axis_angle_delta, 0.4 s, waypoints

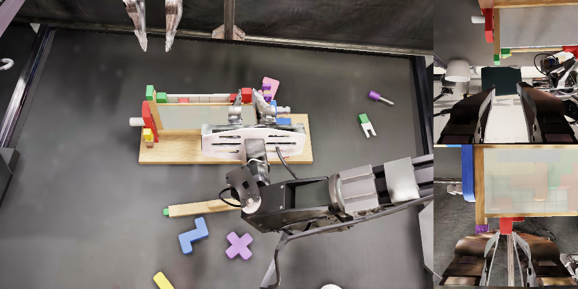R 169 -51 175, 94 14 -33, -14 99 2, 16. L 209 98 237, -77 -9 -64, 9 -100 3, 27. Camera -168 -42 699, 42 5 -90, 11 -99 -1

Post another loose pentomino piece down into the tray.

right position: 0.0 -0.1 -1.1; rotation: -0.75 0.60 -0.27 0.5; gripper: 0.0
left position: 0.0 0.0 0.0; rotation: 0.44 0.88 -0.18 0.1; gripper: 2.8
